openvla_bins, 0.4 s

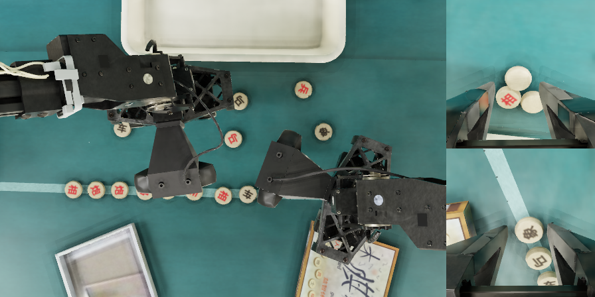R 160 63 844, 2 5 100, 36 -93 4, 32. L -59 -59 839, 3 5 100, -99 12 3, 36. Camera 863, -1 -5 -100

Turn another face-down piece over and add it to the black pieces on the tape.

128 128 128 128 128 128 134 128 128 137 128 126 128 150
